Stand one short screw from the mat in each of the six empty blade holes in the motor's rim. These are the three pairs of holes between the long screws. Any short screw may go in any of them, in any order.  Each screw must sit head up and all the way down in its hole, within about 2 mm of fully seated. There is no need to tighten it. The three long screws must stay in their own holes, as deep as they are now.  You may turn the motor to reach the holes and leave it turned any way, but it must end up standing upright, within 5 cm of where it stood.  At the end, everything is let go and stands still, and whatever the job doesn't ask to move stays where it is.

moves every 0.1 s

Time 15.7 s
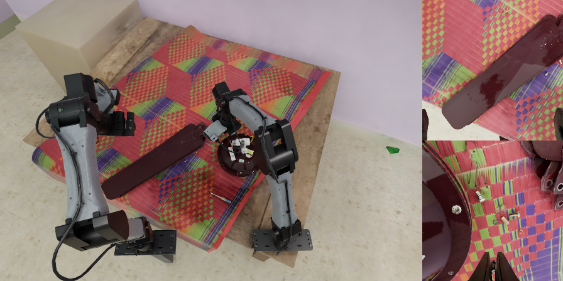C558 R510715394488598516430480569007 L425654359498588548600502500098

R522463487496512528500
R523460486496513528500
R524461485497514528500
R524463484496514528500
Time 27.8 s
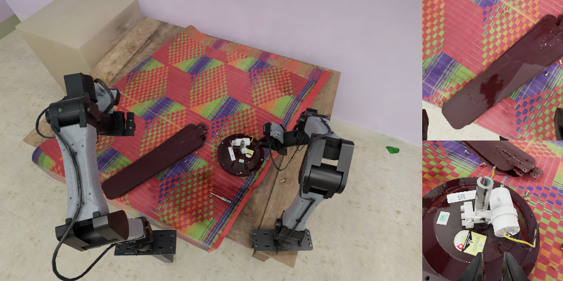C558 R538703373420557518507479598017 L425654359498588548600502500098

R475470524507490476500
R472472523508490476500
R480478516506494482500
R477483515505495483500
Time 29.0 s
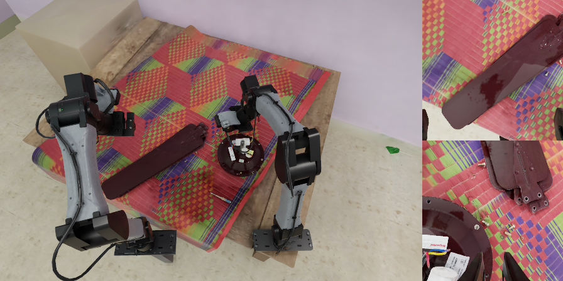C558 R508699385451587507462471588017 L425654359498588548600502500098

R463506507504493484500
R463506506505493484500
R465506506505493485500
R465508503505493484500
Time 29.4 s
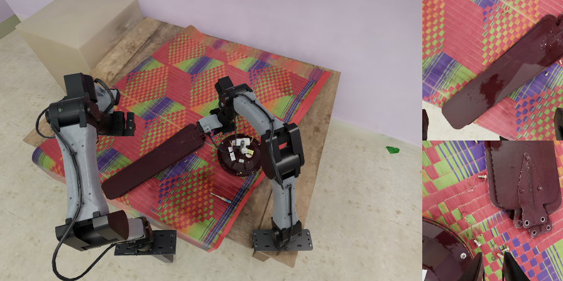C558 R496704385464593504448476582017 L425654359498588548600502500098

R465510502506492484500
R468509502506493485500
R469511497506492485500
R469512495506492484500
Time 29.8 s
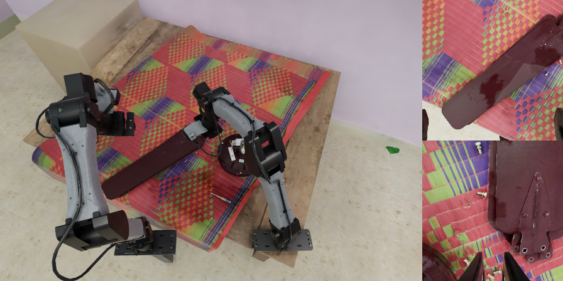C558 R486710383477597503436483575017 L425654359498588548600502500098

R472510494506493486500
R472513490507492486500
R474514487508492485500
R476513487508492486500
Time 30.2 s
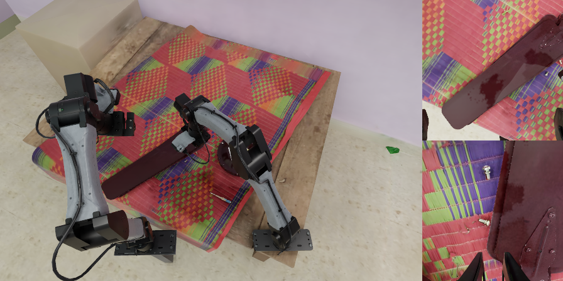C558 R477718378491599504426490566017 L425654359498588548600502500098

R477514485508492486500
R481513487508494488500
R484510489508495489500
R486508491507496491500
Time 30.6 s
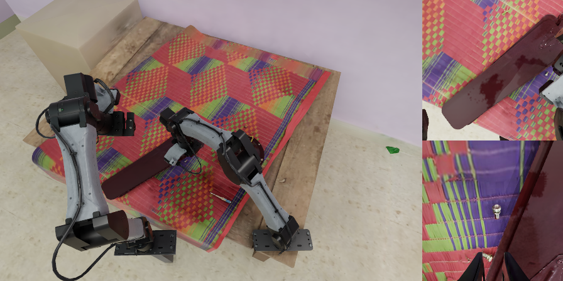C558 R472724372501600506420497560017 L425654359498588548600502500098

R488505494507497493500
R489503496507497495500
R491501497506498496500
R491502497506498496500
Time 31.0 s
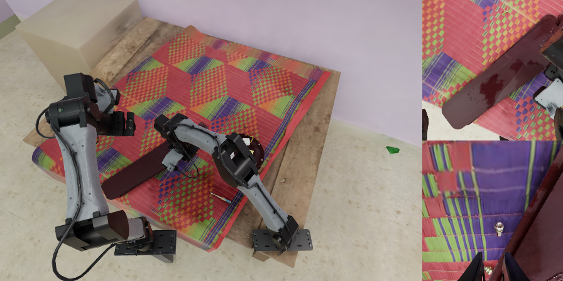C558 R470727369506599510417500556017 L425654359498588548600502500098

R492504496505498496500
R491505496505498496500
R492504495505498496500
R492504496505498497500
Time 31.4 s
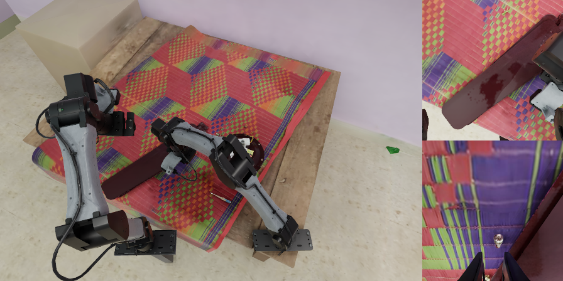C558 R469728368509599512416501554017 L425654359498588548600502500098

R494502497504499497500
R497501497503500497500
R498501498503500497500
R497500498503500498500
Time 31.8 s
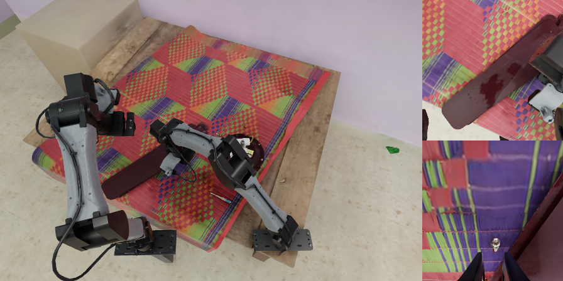C558 R468729368509599513416501554017 L425654359498588548600502500098

R497499498503500498500
R497499498503500498500
R497499498503500498500
R497499497502500498500
R497499497502500498500
R497499497503500498500
R496499498503500498500
R497499497502500498500
R497499497
R497499497
R497499498
R497499497502500498500
R497499497502500498500
R496499498503500498500
R496499498503500499500
R497499498503500498500
R497499497
R497499497
R497499497
R497499497
R497499497
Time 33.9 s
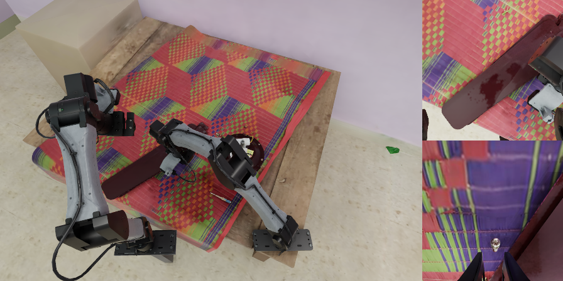C558 R468729368510599514416501554017 L425654359498588548600502500098

R497499498
hold
hold
hold
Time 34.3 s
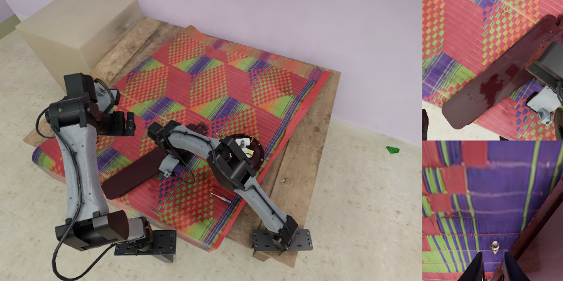C558 R468729367511598515416501554017 L425654359498588548600502500098

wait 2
R499498501
R498498501
R498498501
R498500501
R498503501
R499505500
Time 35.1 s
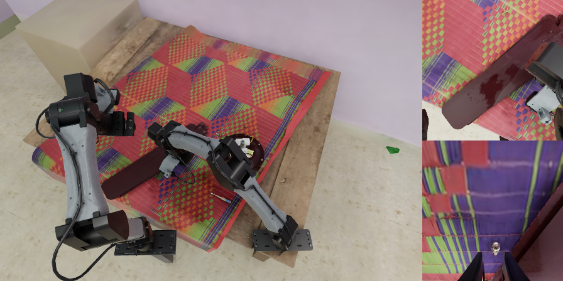C558 R468730367511598515416501554017 L425654359498588548600502500098

R499507499
R499509499
R501510498
R502511497
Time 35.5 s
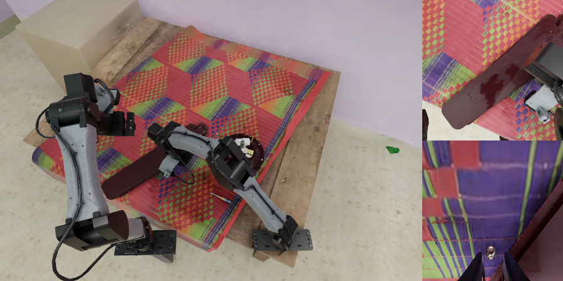C558 R467731368510598516416500554017 L425654359498588548600502500098

R502511497
R502508497
R502506497
R502505497
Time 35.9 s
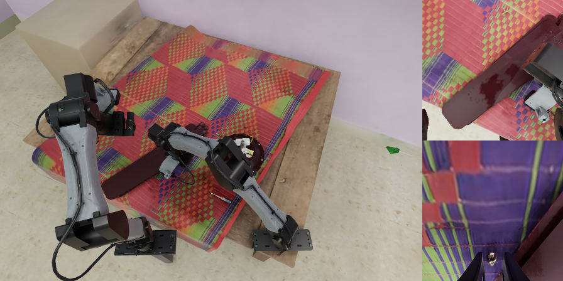C558 R467732368511598516416500554017 L425654359498588548600502500098

R502505497
R501504497
R501504497
R501503498
R501503498
R501503498
R501503498
R501503498
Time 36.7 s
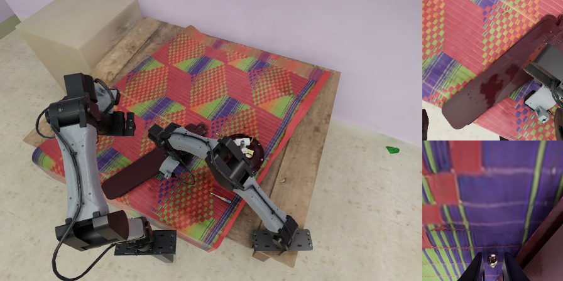C558 R467732368511598516416501554017 L425654359498588548600502500098

R501503498
R501502498
hold
hold
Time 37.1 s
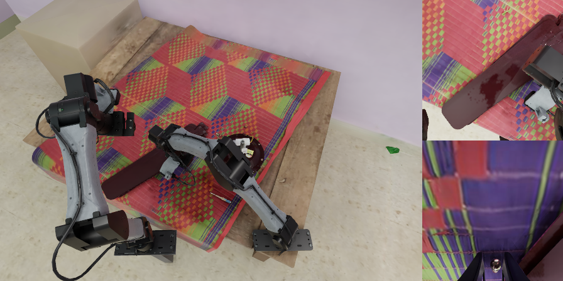C558 R468733367511598515416501554017 L425654359498588548600502500098

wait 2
R500499500499499501495
R500499500499499501495
R500499499499500500493
R501499499499500500494
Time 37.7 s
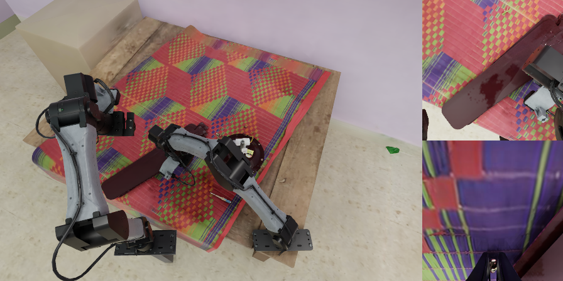C558 R467733367511598516416500554008 L425654359498588548600502500098

R501499499499500500495
R501499499499499500495
R501499499499499500495
R501500499499500500495
R501499499499500500505
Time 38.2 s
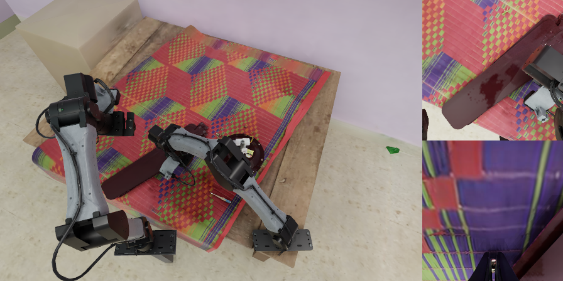C558 R467733367511598516416500554006 L425654359498588548600502500098

hold
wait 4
R499482502502500504500
R497464506505501507500
R507456513502506512500
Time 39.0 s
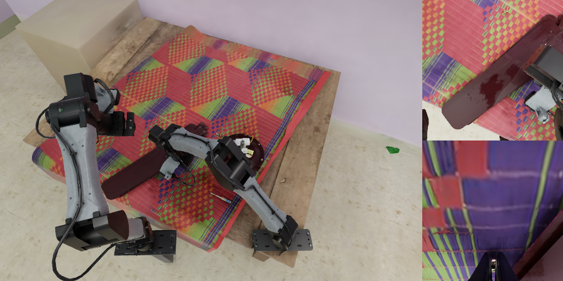C558 R468732367510598516416500554007 L425654359498588548600502500098

R516448523501512518500
R524452528497516522500
R528460532495518523500
R528469529493517523500
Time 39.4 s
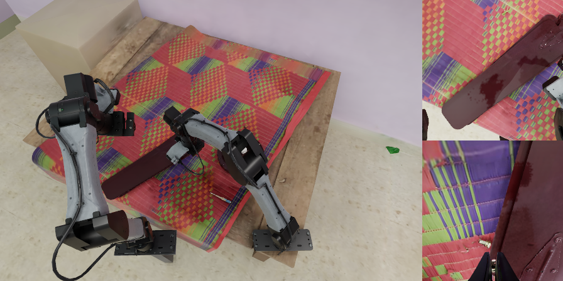C558 R476722376496599513426488567007 L425654359498588548600502500098

R526472524493516524500
R515474515495511519500
R516471516497511519500
R519470519498512521500
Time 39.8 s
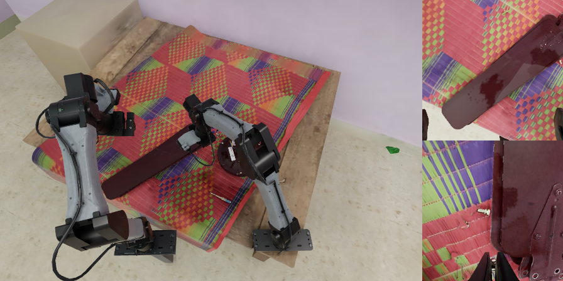C558 R483719382482598507439483577007 L425654359498588548600502500098

R516472516498510518500
R524471518498512519500
R525471519498512520500
R520472515499510518500
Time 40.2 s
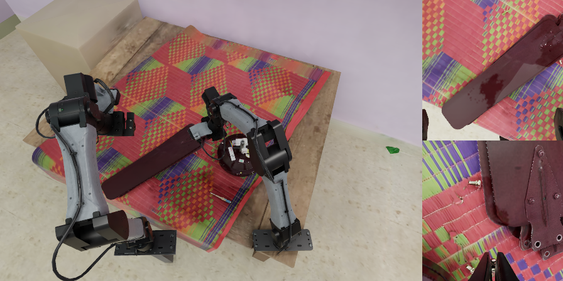C558 R492717388469595506452479585007 L425654359498588548600502500098

R523471517500512519500
R525470515500513521500
R521472511499510518500
R526471512499511519500
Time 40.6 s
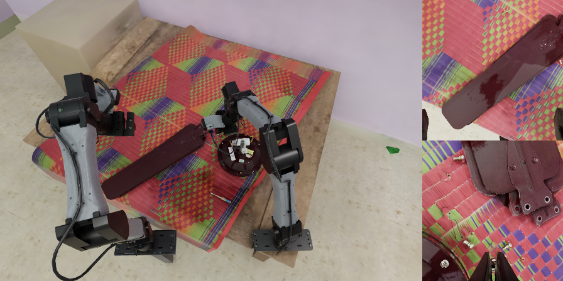C558 R500714392456590508467476591007 L425654359498588548600502500098

R527472512499512521500
R522473510500510518500
R526473510500511519500
R529474509500512520500
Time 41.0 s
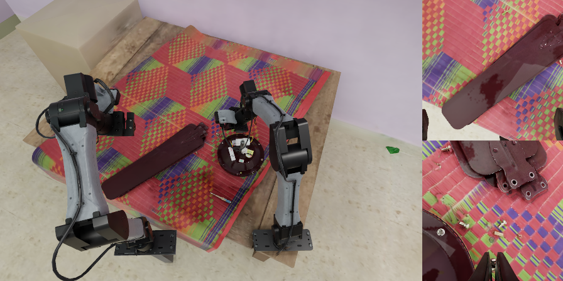C558 R509712396445583511482476595007 L425654359498588548600502500098

R525475507500510518500
R529479507499511518500
R528481506500510519500
R527483505500509518500
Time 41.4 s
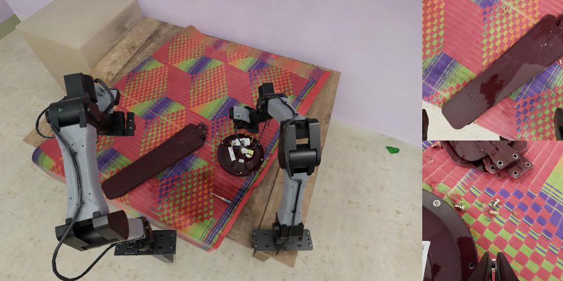C558 R520712397435575514498479598007 L425654359498588548600502500098

R523486502499509519500
R516489499498507519500
R512492496496506519500
R508490499498504515500
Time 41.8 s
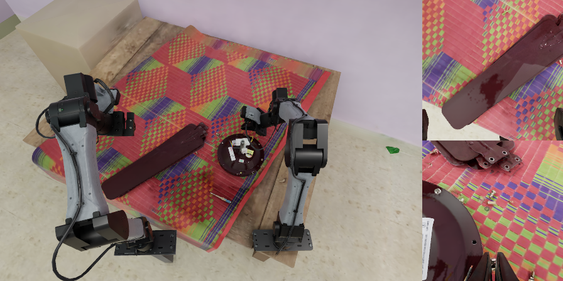C558 R526712397426565517508484598007 L425654359498588548600502500098

R505493498498503515500
R503497497497503515500
R503500495495503515500
R503501496495503514500
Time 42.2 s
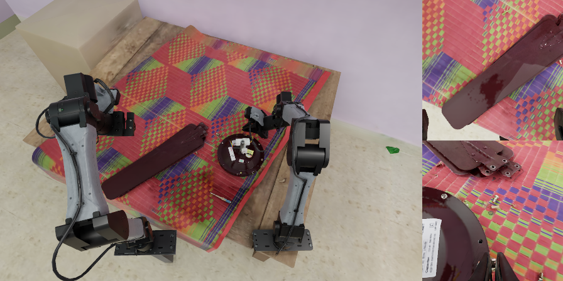C558 R526713395420558516512489599007 L425654359498588548600502500098

R503499497496503512500
R503498497496503513500
R503498497496503514500
R503498498497503512500
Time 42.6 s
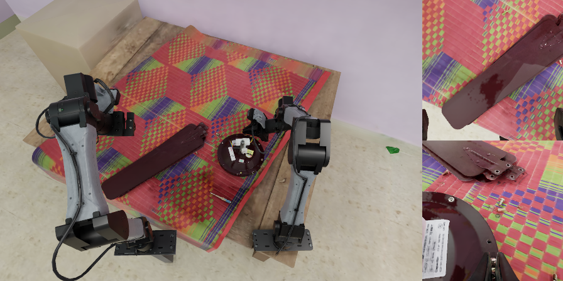C558 R526714393416551515514495599007 L425654359498588548600502500098

R502496499498502509500
R502494501500502507500
R503494502500502505500
R503495502500502505500
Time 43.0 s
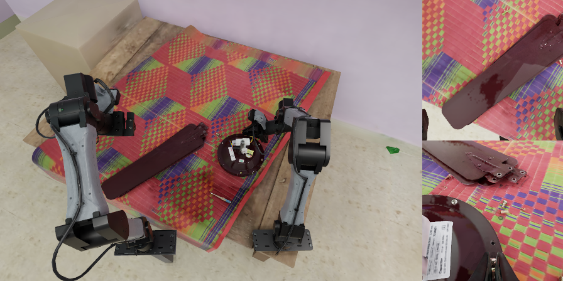C558 R526714393414549515515497599007 L425654359498588548600502500098

R504494503500502504500
R504495503500501504500
R504495503500501504500
R504495503501501504500
R504493504502502504500
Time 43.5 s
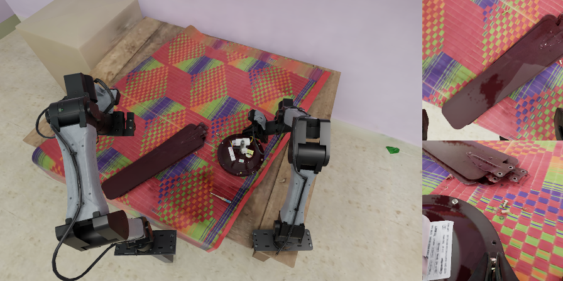C558 R526715392414549514515498599007 L425654359498588548600502500098

R504492504502502504500
R504493503501502504500
R504493503501501504500
R504493503501501503500
R504493503501502503500
R505493504501502503500
R504493503501502503500
R504493503501501503500
R504493503501502503500
R505493504501502503500
R505493503501502503500
R504493503501501503500
R504493503501501503500
R505493504501502503500
R505493504502502503500
R504493503501502503500
R504493503501501503500
R504493503501501503500
R504493504501501503500
R505493504502502503500
R505493504502502503500
R504493503501502503500
R504493503501501503500
R505493503501501503500
R504493504501501503500
R505493505502502503500
R505493505502502503500
R504493504501502503500
R504493504502501503500
R505493504502501503500
R505493504502501503500
R504493504501502503500
R504493504502502503500
R504493504501502503500
